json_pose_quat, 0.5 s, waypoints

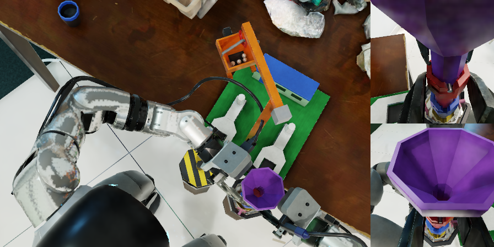R 227 -111 135, -4 93 -37, 100 3 -3, 28. L 226 -103 102, -4 -97 -24, -100 4 0, 40. Camera 82 -61 987, 18 16 -97, 66 -75 0
{"right": {"position": [0.227, -0.111, 0.135], "rotation": [0.412, -0.581, -0.589, -0.381], "gripper": 0.028}, "left": {"position": [0.226, -0.103, 0.102], "rotation": [0.446, 0.543, -0.568, 0.429], "gripper": 0.040}}

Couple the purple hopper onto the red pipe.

{"right": {"position": [0.225, -0.111, 0.130], "rotation": [0.359, -0.647, -0.524, -0.422], "gripper": 0.000}, "left": {"position": [0.223, -0.104, 0.103], "rotation": [0.364, 0.634, -0.468, 0.497], "gripper": 0.000}}
